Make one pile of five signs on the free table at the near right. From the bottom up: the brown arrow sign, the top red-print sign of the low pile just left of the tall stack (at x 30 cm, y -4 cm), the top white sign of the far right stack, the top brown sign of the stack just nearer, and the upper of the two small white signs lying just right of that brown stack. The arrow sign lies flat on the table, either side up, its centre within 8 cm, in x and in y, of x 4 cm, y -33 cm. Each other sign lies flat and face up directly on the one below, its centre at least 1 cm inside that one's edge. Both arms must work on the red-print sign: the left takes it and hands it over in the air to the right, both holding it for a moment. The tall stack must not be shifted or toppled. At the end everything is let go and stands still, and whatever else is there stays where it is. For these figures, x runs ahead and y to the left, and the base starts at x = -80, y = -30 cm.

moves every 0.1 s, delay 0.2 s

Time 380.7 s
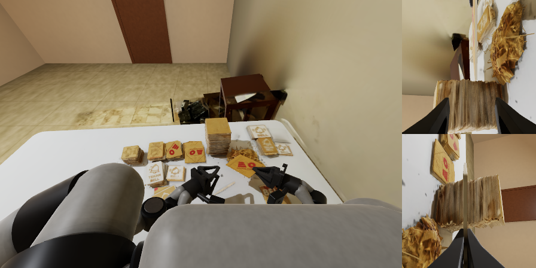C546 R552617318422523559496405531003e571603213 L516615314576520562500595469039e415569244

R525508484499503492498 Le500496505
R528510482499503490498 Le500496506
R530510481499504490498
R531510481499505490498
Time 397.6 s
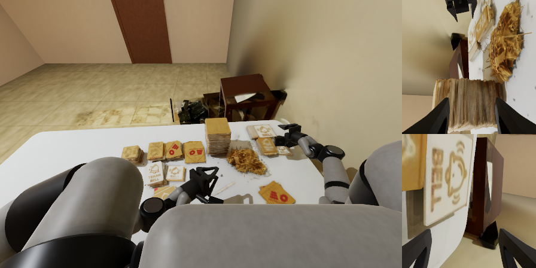C546 R605634386471544585486410541059e588593270 L516615314575520562500595469039e415567247

R502514501
R503505504
R501501505
R499500509
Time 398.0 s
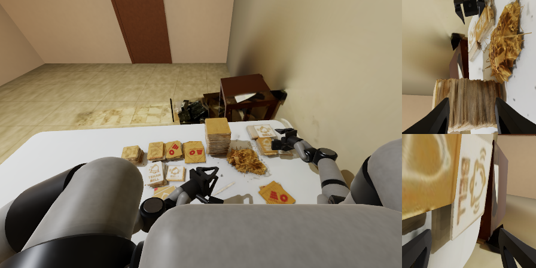C546 R604641386471544585487410542059e589592273 L516615314575520562500595469039e415567247

R498502511
R499501508
R498499508
R497501507
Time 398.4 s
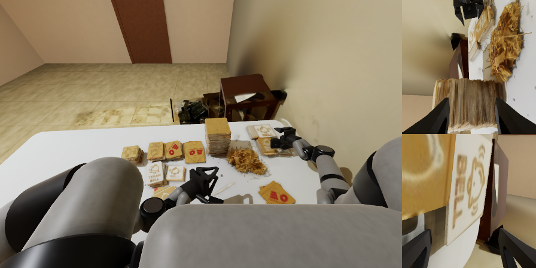C546 R604640389471544585486410542059e589589277 L516615314575520562500595469039e415567247

R496503508
R497501507
R497500507
R497500508
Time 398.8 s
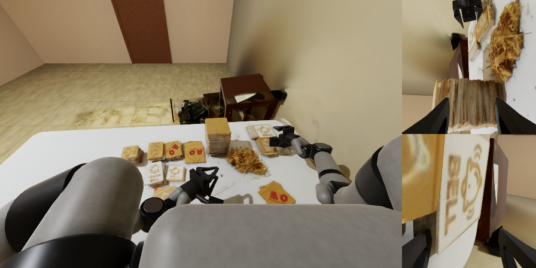C546 R603641392471544585486410542059e589586281 L516615314575520562500595469039e415567247

R497502507
R498500504
R499500502
hold
